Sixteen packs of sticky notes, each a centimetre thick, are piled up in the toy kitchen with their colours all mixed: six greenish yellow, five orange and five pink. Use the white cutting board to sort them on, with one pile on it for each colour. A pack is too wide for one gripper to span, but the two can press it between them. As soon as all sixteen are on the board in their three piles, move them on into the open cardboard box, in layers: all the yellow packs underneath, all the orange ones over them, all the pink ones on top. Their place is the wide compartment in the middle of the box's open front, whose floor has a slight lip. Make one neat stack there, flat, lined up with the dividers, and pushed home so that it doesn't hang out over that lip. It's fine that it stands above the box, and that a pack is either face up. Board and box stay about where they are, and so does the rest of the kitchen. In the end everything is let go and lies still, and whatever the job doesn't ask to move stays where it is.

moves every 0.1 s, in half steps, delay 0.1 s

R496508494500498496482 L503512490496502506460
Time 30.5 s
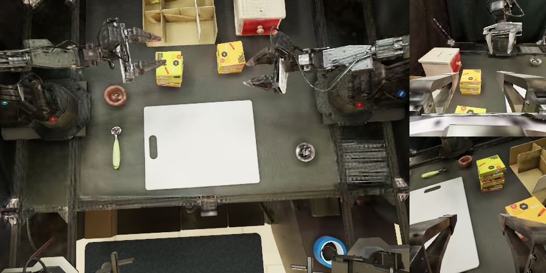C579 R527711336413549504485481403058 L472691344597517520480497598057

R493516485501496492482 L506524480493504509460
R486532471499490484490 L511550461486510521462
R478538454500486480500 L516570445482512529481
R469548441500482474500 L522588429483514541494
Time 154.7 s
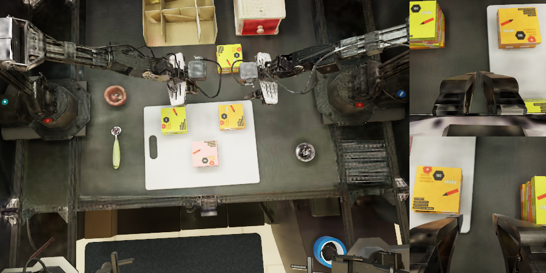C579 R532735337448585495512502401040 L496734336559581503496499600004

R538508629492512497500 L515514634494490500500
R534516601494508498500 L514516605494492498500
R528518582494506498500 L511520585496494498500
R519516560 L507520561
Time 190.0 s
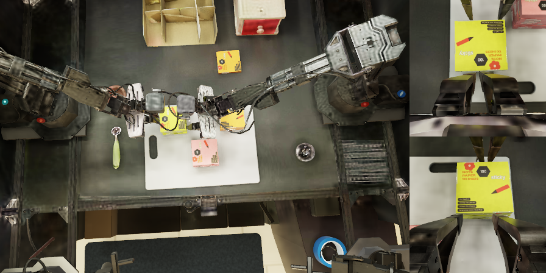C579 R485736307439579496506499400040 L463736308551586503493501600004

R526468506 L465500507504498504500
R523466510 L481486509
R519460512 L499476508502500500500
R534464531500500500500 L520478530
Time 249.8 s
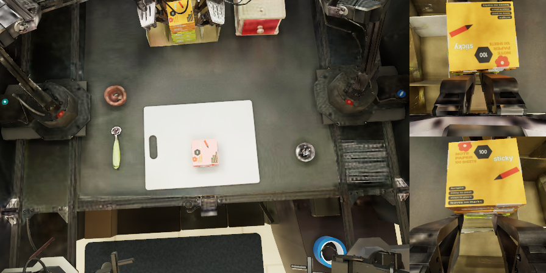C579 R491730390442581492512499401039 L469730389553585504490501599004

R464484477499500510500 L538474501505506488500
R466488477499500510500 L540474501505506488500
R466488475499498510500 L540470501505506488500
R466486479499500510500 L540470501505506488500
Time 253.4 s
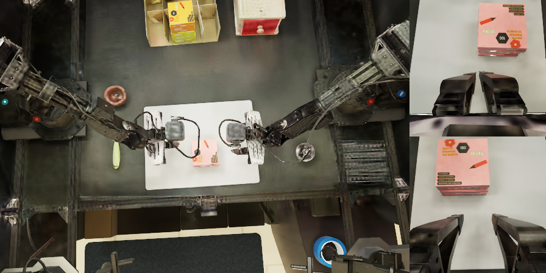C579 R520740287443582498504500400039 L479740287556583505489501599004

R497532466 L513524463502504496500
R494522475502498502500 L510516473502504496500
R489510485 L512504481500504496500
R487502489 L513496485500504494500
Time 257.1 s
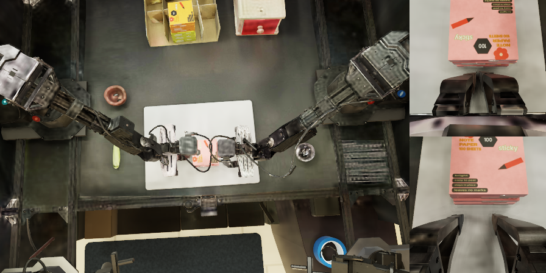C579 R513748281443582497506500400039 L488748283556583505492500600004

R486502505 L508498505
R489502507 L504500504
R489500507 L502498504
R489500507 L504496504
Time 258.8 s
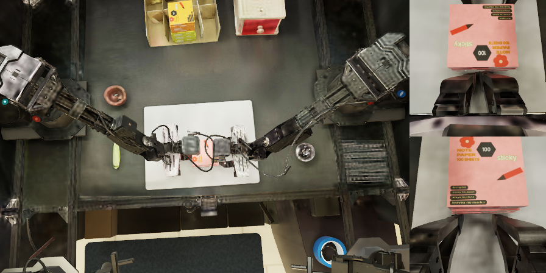C579 R510748281443582497505500400039 L489748283557582504492501600004

R463446511495504512500 L533440515497496488500
R463430515495504512500 L530428520497496488500
R463414515493504513500 L528416522497496488500
R462402527493504513500 L521404536497496488500
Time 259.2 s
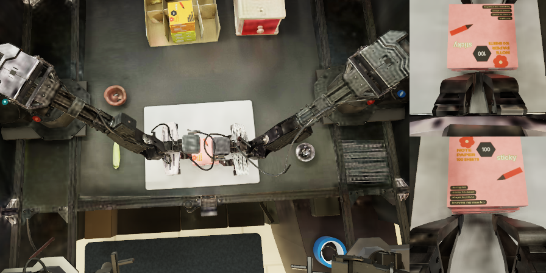C579 R510745283444583498505501400039 L489745284556583504492500600004

R461396537493502513500 L512400545497496490500
R460390555493502513500 L511392563497494488500
R459388567493504513500 L506394575497494490500
R455384583493504513500 L505392591497494488500
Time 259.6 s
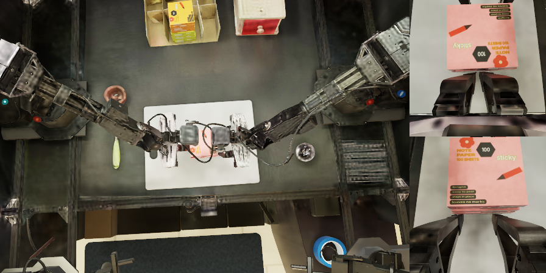C579 R508734290443582497507501400039 L487734290556583504493500600004

R454384593495504514500 L502392600497494488500
R452388604495504516500 L497400614497492488500
R449392610495502518500 L495406618497492488500
R446404622495502518500 L492418626497494488500
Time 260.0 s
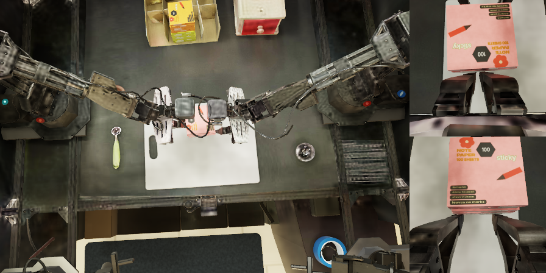C579 R506723306444583496509502400039 L485723307555583504493500600004

R446412630495504518500 L492426632499494488500
R445432634495504518500 L491440636499494488500
R447452634497502516500 L491452636499494488500
R443456634497502516500 L493462636499494488500
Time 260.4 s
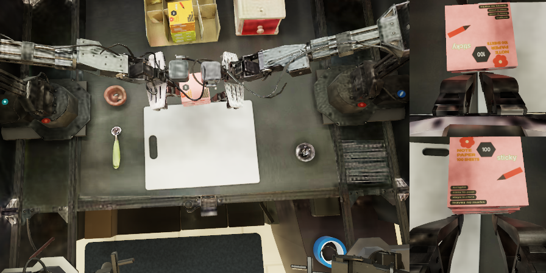C579 R501718330443582495511502401039 L480718330554584504493500600004

R443460634497502514500 L499462634501494488500
R444460626497502514500 L500462630501494488500
R446462618497502514500 L502464625501496490500
R445462608497500514500 L505464615501496490500
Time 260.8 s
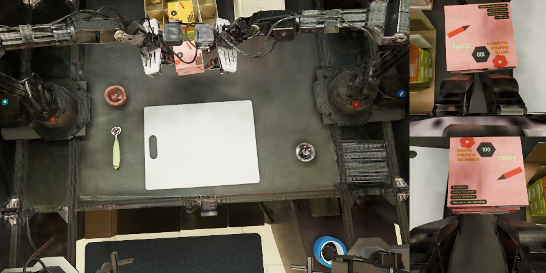C579 R497718353443582494512501401039 L476718353554584505491500600004

R446460600499498514500 L508464607501498490500
R447460588499498514500 L510464599501498488500
R448458578499498514500 L513462591503500488500
R449458566499498514500 L516462578503500490500
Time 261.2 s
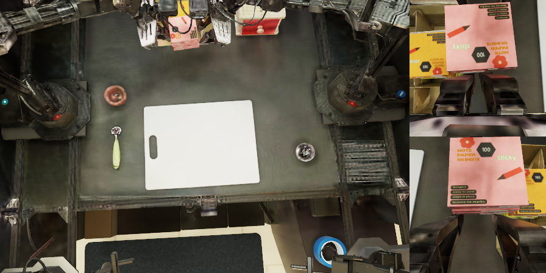C579 R493719373443582493512500401039 L472718372553584505490500599004

R449458556501496514500 L521464566503502490500
R451458540501496514500 L524462554503502488500
R451458530501496514500 L527464544501504488500
R452456518501494514500 L530460532503504488500
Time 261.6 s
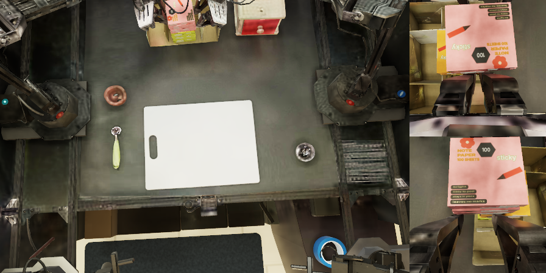C579 R491719385442581493512500401039 L470718385553585505489501599004

R453456510501494512500 L532460525503502488500
R456456499501494512500 L535460513503504488500
R457458491501496512500 L538460507503504488500
R459456485501496514500 L540460499503504488500
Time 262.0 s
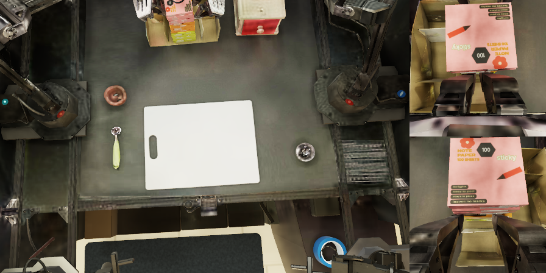C579 R490719391443582492513500401039 L469718390552585505488501599004

R460456479501494514500 L541460493505504488500
R460456475501494514500 L539460491505506488500
R460458473501496514500 L541462487505506488500
R460456471501496514500 L541460487505506488500
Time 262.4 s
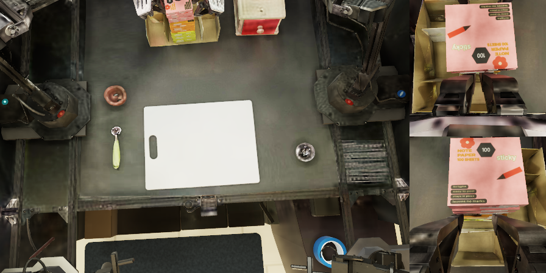C579 R490719392443581492513500401039 L468718391552585505488501599004

R460456471501496514500 L539460487503504488500
R458454471501496514500 L541460487505504488500
R460456471501496514500 L541462485505506488500
R460454473501496514500 L541462485505506488500
R460456471501496514500 L541460487505504486500
R460456469501496514500 L541462485505504488500
R460456471501496514500 L539462487503504488500
R458454471501496514500 L539462487503504488500
R458456469501496514500 L539462485503504488500
R460456471501496514500 L541460485503504488500
R460454471501496514500 L541460485503504488500
R460456471501496514500 L541460485505504486500
R465468467501496512500 L540470481503506488500
R471480464499498512500 L538480477501506488500
R469478463499500512500 L540484477501506490500
R471472462501500514500 L542488473501506490500
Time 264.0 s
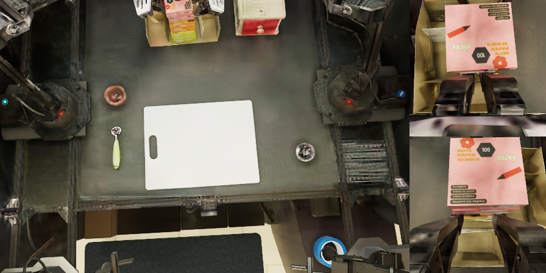C579 R490720392442581493512500401039 L468719392552585505489501599004

R471462462503498514500 L540484475501508490500
R471452464503498514500 L542482473501510490500
R471448464503498514500 L540482471501510490500
R469448465503498514500 L538480471501508490500
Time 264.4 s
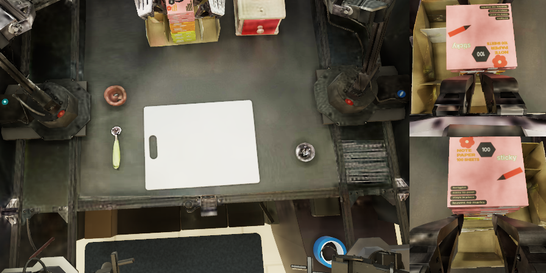C579 R490722392442581494510500401039 L469720392553585504490501600004

R480456478503500512500 L526484480500504494500
R489462491501502510500 L513488485498500496500
R498464494501502510500 L503482488500500494500
R508466503501504508500 L495474492503498492500
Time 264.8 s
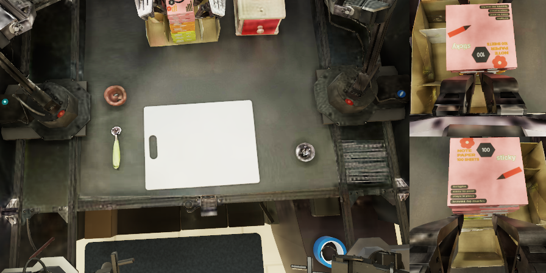C579 R491721392441580494509500400039 L469721392553584504490501600004

R518460503501502508500 L483468493502500494500
R530458506 L473464492
R539450485500502504500 L466458473
R547448464 L464450449500500496500
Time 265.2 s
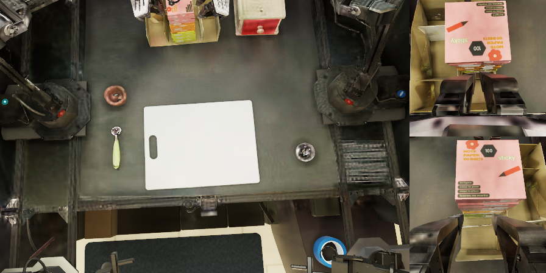C579 R495718391440580494510500400039 L465719390554584504490502600004

R549448444498502502500 L465446431
R547446436 L466444425
R541450435498500502500 L472448430500500500500
R537452441 L477452434
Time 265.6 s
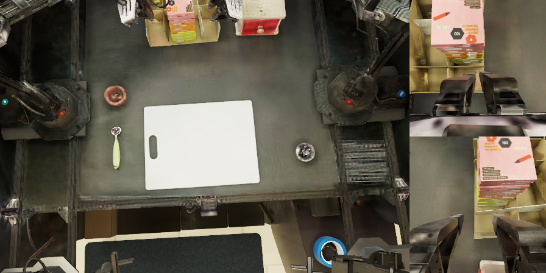C579 R503713383441580494509499400039 L459712381554584504489502599004

R527464458 L482466448
R516470469 L489472461
R507480483 L496482476
R503486488 L501486484
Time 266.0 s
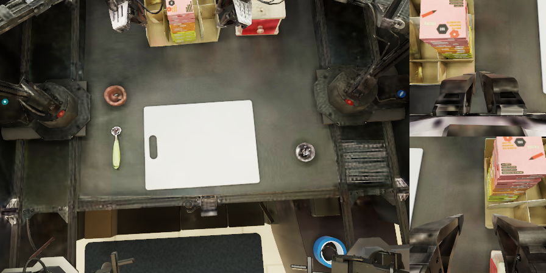C579 R507709377441580494509499400039 L456708374553584504490502599004

R499486492 L503490486
R498488494 L503488490
R496486494 L503490490
R496490496 L505490490
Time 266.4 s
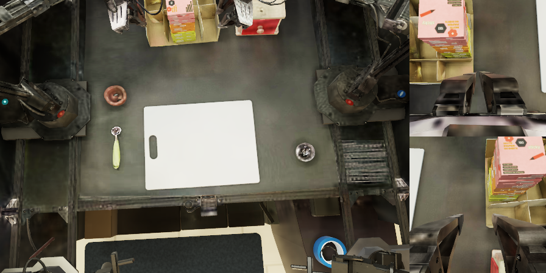C579 R508708376441580494509499400039 L456707373554584504490502599004

R496492498 L503494492
R498494498 L502494496
L502496498
hold
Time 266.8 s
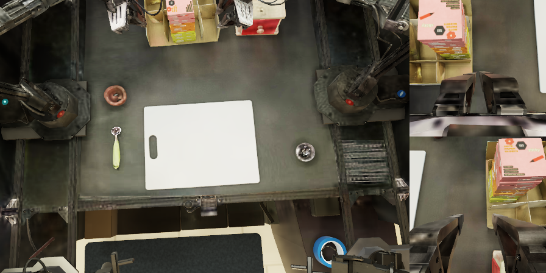C579 R508707375440580494509499400039 L456706373554584504490502599004

hold
hold
hold
hold
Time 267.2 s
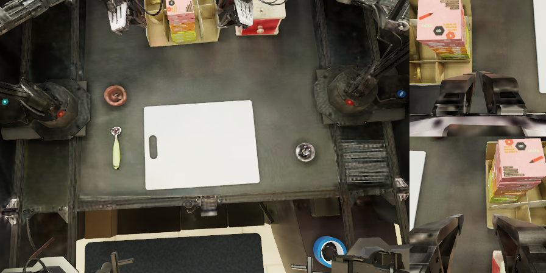C579 R508707375440580494509499400039 L456706372554584504490502599004

hold
hold
hold
hold
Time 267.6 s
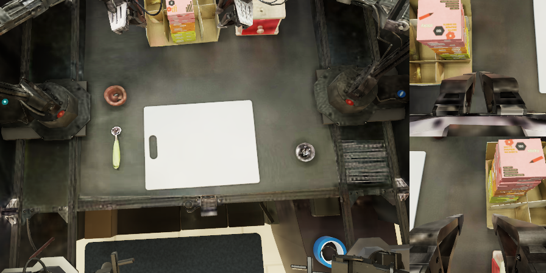C579 R508707375440580494509499400039 L456706372554584504490502599004

hold
hold
hold
hold
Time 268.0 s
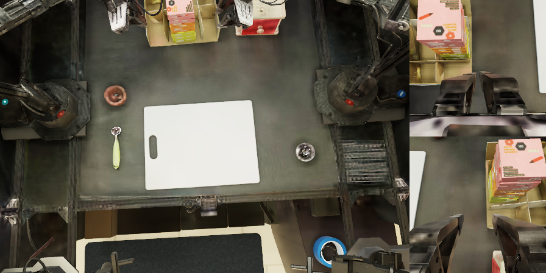C579 R508707375440580494509499400039 L456706372554584504490502599004

done
